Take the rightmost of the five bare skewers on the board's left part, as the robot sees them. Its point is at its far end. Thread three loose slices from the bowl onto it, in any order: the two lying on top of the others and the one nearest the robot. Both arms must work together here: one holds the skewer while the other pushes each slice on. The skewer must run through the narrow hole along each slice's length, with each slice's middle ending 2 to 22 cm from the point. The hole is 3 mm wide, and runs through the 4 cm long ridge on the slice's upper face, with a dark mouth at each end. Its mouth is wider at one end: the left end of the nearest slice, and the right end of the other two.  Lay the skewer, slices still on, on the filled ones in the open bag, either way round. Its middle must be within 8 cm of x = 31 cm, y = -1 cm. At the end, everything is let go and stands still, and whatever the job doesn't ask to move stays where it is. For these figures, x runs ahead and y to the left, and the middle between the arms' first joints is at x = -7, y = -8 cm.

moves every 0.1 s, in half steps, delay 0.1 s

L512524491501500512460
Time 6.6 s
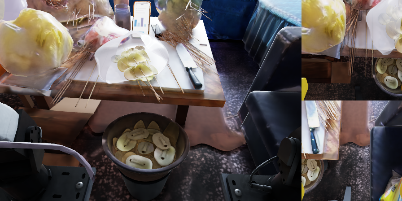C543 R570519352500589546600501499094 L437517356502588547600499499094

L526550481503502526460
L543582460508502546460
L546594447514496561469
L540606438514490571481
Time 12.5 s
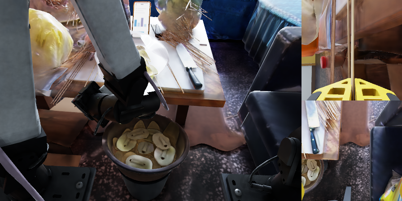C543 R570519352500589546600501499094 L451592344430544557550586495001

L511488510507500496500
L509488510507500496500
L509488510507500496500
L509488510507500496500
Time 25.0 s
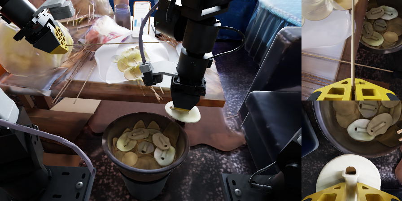C543 R517578332490599499508502600009 L444562358556582509516500401001

R555428657561454488492
R537438664550460487492
R512452640532470488492
R498462610520480491492
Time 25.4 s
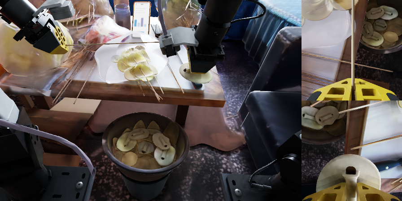C543 R524568353490597523492476597009 L444562358556582509516500401001

R491476570511488493492
R497486542507496496492
R501496527
R504500522
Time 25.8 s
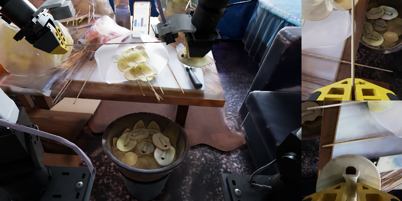C543 R523565361490595528484471594009 L444562358556582509516500401001

R504500522
R504500522
R503498518
R501498512
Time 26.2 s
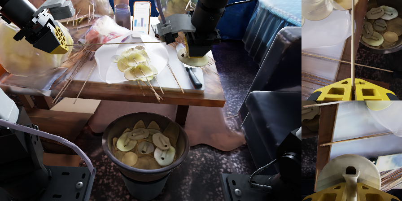C543 R523565363491596528484471594009 L444562358556582509516500401001

R500498508
R499498504
hold
hold
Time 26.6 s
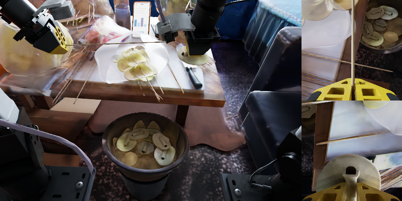C543 R523565364491595529484470594009 L444562358556582509516500401001

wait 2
R486504516493500498492
R471510530486498493492
R466494536488498495492
R469474531496500499492
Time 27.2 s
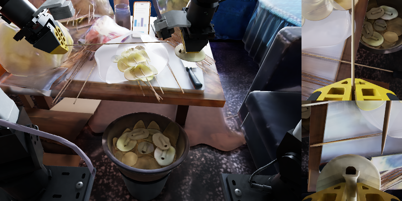C543 R521565369494597523484476596009 L444562358556582509516500401001

R477468516
R483480505
R489500490
R491504488
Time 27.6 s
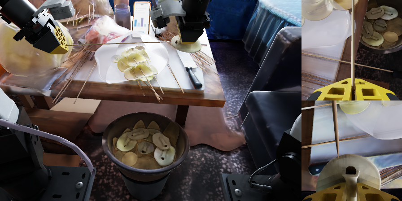C543 R520561373493596525485474595009 L444562358556582509516500401001

R491504488
R492504492
R497502495
R499502496
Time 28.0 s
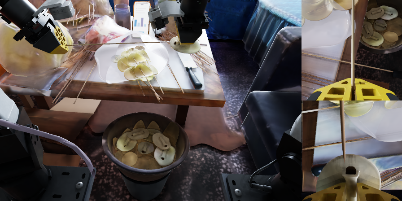C543 R518561371493597524484475595009 L444562358556582509516500401001

hold
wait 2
R496496493
R493488487499498498492
R491482490
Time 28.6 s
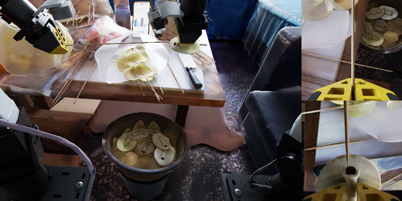C543 R518561370494597523484476596009 L444562358556582509516500401001

R493474496
R497474503
R499478504
R499480504
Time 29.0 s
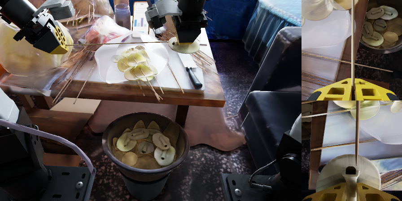C543 R517560369494597522483477596009 L444562358556582509516500401001

R499484504
R499486504
R499488502
R499488504
R501488502
R501490502
R501490502
R501492502
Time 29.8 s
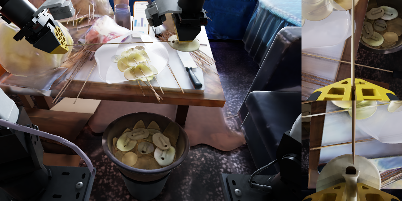C543 R517558369495597523483476596009 L444562358556582509516500401001

R500492500
R500492500
R500492500
R500494500
R500494500
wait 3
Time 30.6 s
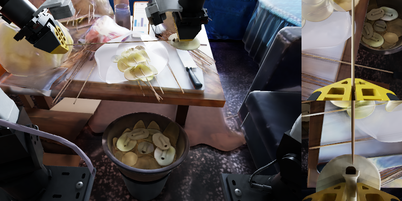C543 R517557369494597524483475595009 L445562358557582509516500401001

hold
R494500500500500500509
R488498501
R479500499
R470502497501498502500
R466510495497496503500
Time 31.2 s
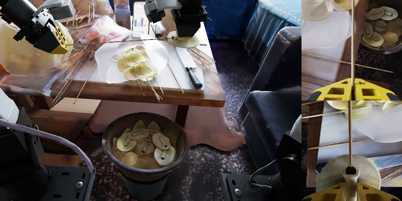C543 R515556369494596526483474595009 L444562358556582509516500401001

R461514494
R447516493495496503500
R435524488494496502500
R420534486492498500500 L504498501
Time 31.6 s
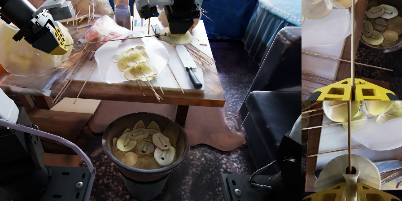C543 R510554369492596528481471594009 L444562358555583508516499401001

R407538483490498501500 L507496502
R404538482489500499500 L509494502
R404536482489502499500 L509494502503500495500
R424536485491504498500 L509494502
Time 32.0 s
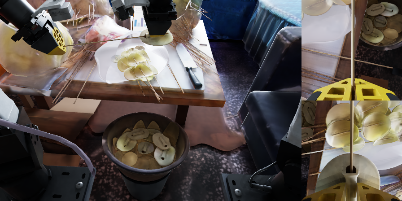C543 R496554367490596527479471593009 L443562358554584508516499401001

R439536487491504498500 L507496502
R464536491491504496500 L504496501
R480536495491504496500 L504496501
R491536496491502496500 L502498499
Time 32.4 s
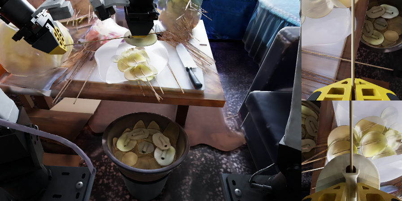C543 R488554365489596527481471594009 L444562358556583509517500401001

R493538496492500494500
R493538496492500494500
R493538496492500494500
R493534498493500496500
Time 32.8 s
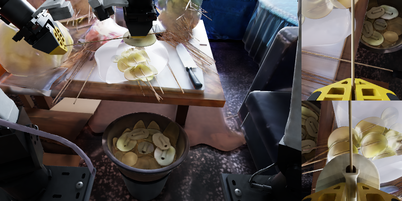C543 R487555365490596526481472594009 L444562358555583509517499401001

R497526497495500497500 L501496502
R497516497 L502494501
R499512496 L502494501
R499512496 L502494501
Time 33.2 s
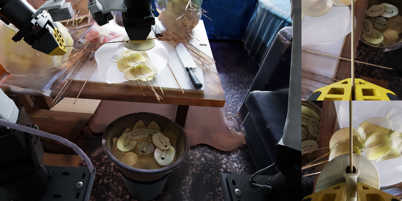C543 R487557365491596525481474595009 L443563358555583508517499401001

R499510496 L504494501
R499510496 L502494501
R499510496 L502494501
R499508496 L504494501
R501506496 L505494503
R501502496 L503496503
R499502496 L502496501
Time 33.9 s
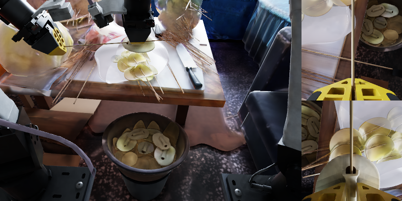C543 R487558365492596525481474595009 L443563358555583509517499401001

L504496501
L502496501
R499500498498498499529 L502496501
R499500498498498499529 L502496501
R502498501500500500514
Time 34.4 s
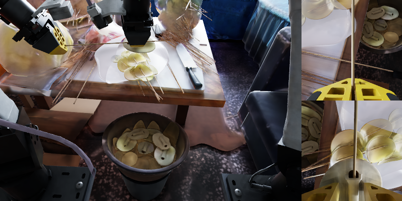C543 R486559364491597523480476595037 L444562358557582510517500401001

R508492506 L496502499
R508490506 L496504499
R508492506 L496504499
R507470502 L496504499
R508450498 L496504499
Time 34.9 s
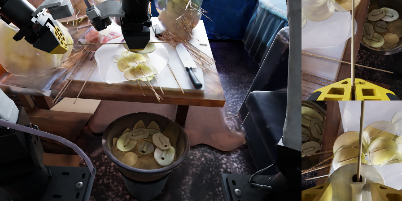C543 R486560364492597523480476595037 L444562358557581510517500401001

R504430499502502501500 L496504499
R496418507507502504500 L493506498
R503410481511510512500 L491506498
R514410451512518515500 L491506498
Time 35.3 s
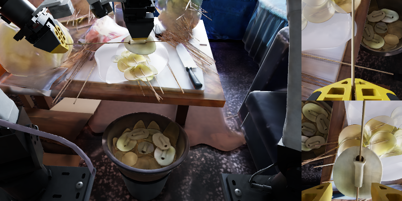C543 R488551362493598521480478595037 L445561358558581510517500401001

R532424401514532521500 L493506498
R548436366517546525500 L494504500
R547486370521570532500 L496502499
R540532392521590540500
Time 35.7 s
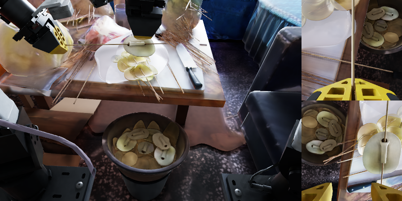C543 R491543344486596526493473596037 L444562358556582509517500401001

R528588441519610542500
R518616483519620542500
R509642512519626541500
R512654522520626538500
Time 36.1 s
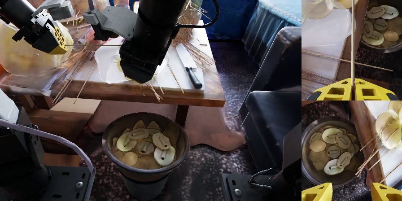C543 R491560332481589542541469586037 L444562358556583509517500401001

R512656522521620542500
R515650519524612543500
R514634513527598547500
R511626512527586547500
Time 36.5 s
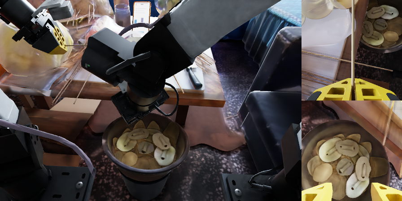C543 R488591333489581557587480544037 L444562358556583509517500401001

R511630512526578545500
R512634513524572543500
R509624535516566529500
R507610558508560516500
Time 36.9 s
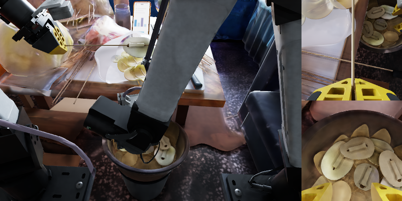C543 R489618333496576565599495512037 L444562358556583509517500401001

R478560576507548513500
R465520588507538513500
R473494565508524508500
R483490539508514506500
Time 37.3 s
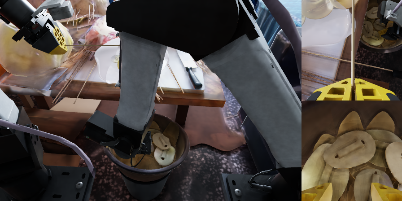C543 R486628341505577563600497495037 L444562358556583509517500401001

R495490520507508502500
R498492517507508502500
R497490519509508502500
R497490519509508502500
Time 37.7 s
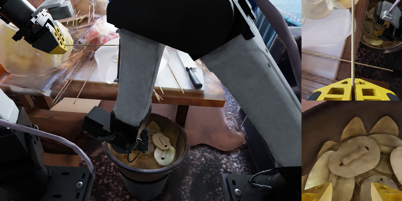C543 R485628343506577563600499492037 L444562358556583509517500401001

R500490516509506502500
R504492514506504500500
R503494510
R500496506
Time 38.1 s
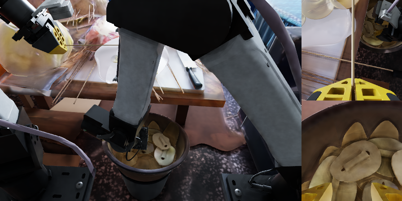C543 R485627345507576565599499490037 L444562358556583509517500401001

hold
hold
hold
hold
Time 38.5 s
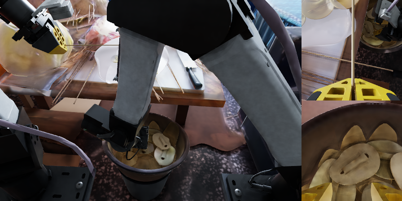C543 R485626345508575565599499490037 L444562358556583509517500401001

R500514515501504502500
R502526531501508504500
R505536536501508504500
R509536533501506502500
R503530518
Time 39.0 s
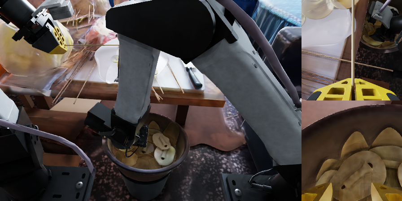C543 R486631350509574566599502484037 L444562358556583509517500401001

R501526510
R498516507
R499510504
R498506501
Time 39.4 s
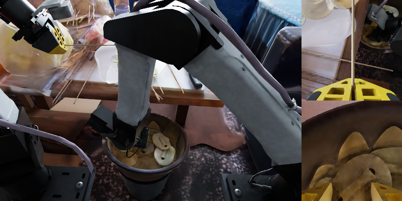C543 R486635352509574566599503483037 L444562358556583509517500401001

R498504499
R499504498
hold
hold
R501504498
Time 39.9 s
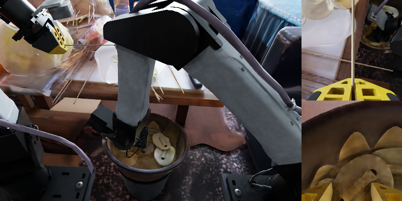C543 R485635352509574566599503484037 L444562358556582509517500401001

hold
hold
hold
R509502494
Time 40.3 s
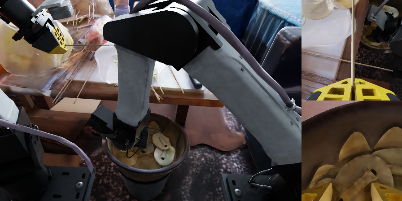C543 R486635352509574566599502485037 L444562358556582509517500401001

R516502492
R528502487
R541502481
R541498481
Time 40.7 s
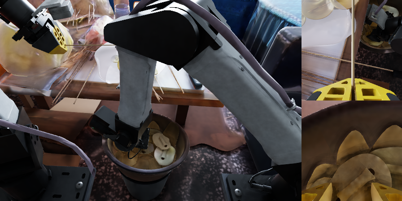C543 R486635351507574567599504485037 L444562358556582509517500401001

R544496478
R549496475497502495500
R551494474495502495500
R541486481495502495500
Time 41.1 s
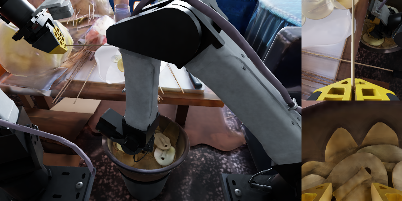C543 R492636349508574567599504485037 L444562358556582509517500401001

R525476492
R501462502
R489458507
R481458499502518506500
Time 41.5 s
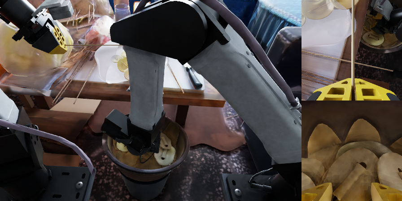C543 R495635348511575565599500484037 L444562358556582509517500401001

R475462490502538508500
R461460492506552517500
R447460493515558525500
R458470497516544523500
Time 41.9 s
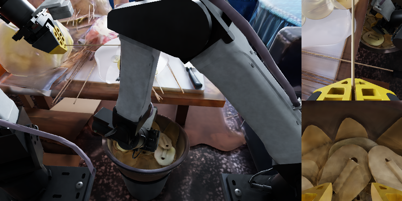C543 R495632346525577558595493468037 L444562358556582509517500401001

R475484498515528519500
R493494496511516510500
R500496494507508502500
R498494494506504500500
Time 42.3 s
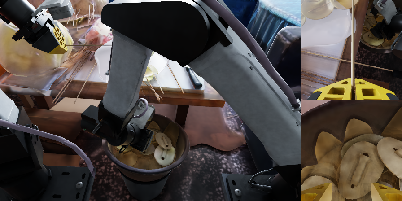C543 R491630346527577558589503454037 L444562358556582509517500401001

R495492495
R495494497
R496496499
hold
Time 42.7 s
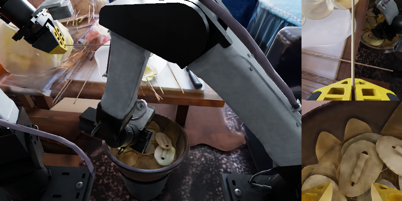C543 R491629346527576559588504453037 L444562358556582509517500401001

hold
hold
hold
R505506503497514503489
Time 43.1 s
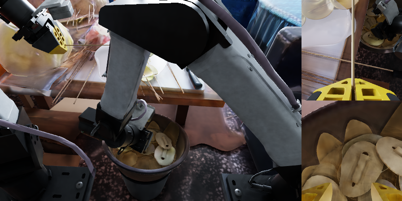C543 R491629346528575560588504453037 L444562358556582509517500401001

R510510506494530508489
R511514510493544514494
R511518510492554519500
R514518513493556520500
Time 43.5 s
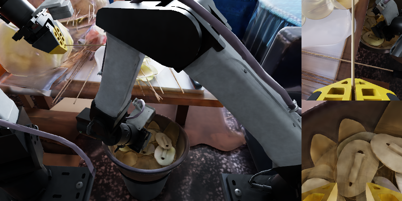C543 R492630346537577553580502441027 L444562358556582509517500401001

R513520511495554520500
R512526507496538518500
R512532507497524513500
R516534504496514507500
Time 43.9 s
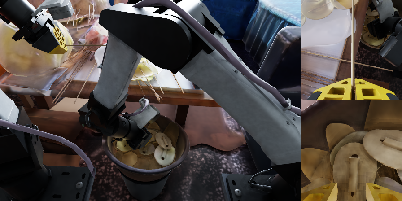C543 R494633348542579544567506426027 L444562358556582509517500401001

R514530507495510505500
R510522506495506505500
R506516507498506507500
R506512507497504505500
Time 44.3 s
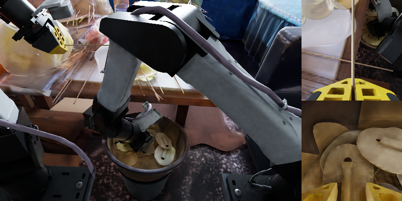C543 R495636348542580543565507425027 L444562358556582509517500401001

R507512504495504503500
R509512504495504503500
R509512504495504503500
R509510504495504503500
R509510504497504503500
R509510504497504503500
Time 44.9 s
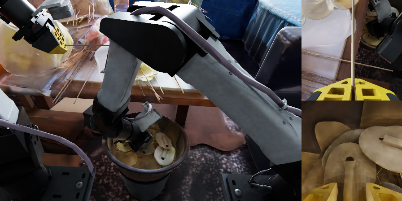C543 R495636348541580543565507424027 L444562358556582509517500401001

R509510502
R508508500
R510508499
R510508499
R508508500
R510508499
R508508500
R508508500
R508508500
R508508500
R508508500496502501473
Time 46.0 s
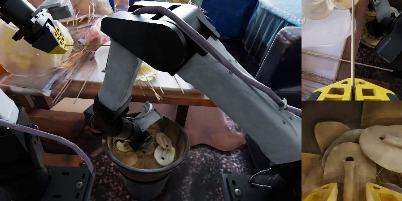C543 R495636349541581543564508424027 L444562358556582509517500401001

R510508499496502501473
R509508496496502499492
R509506494496500499492
R509506496496500499492
